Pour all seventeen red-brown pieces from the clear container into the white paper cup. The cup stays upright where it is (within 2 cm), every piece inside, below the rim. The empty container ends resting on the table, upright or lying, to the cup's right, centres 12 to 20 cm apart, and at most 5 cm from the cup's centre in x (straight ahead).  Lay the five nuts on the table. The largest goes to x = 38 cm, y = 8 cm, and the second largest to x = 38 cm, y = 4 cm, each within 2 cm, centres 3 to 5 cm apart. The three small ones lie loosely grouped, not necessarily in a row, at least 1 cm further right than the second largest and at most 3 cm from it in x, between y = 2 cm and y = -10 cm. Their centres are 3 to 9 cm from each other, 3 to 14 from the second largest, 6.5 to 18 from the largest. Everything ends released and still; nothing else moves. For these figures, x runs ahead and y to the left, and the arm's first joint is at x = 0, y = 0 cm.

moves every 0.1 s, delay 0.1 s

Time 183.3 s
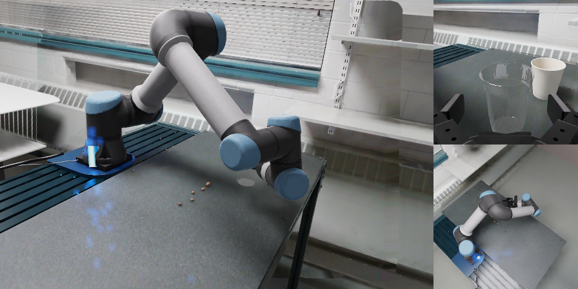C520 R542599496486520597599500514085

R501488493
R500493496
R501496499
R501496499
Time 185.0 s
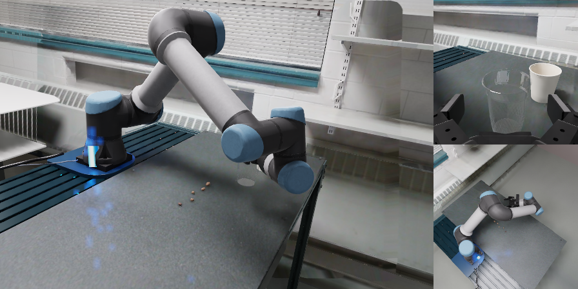C520 R542594493486521597599500514085

hold
hold
hold
hold
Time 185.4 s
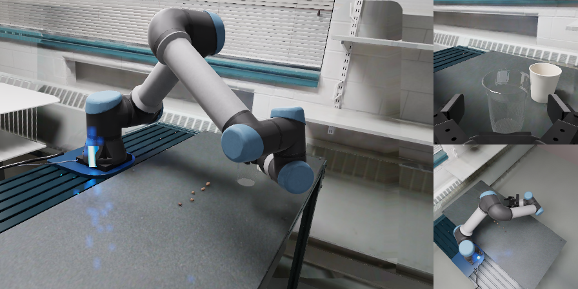C520 R542594493486521597599500514085

done
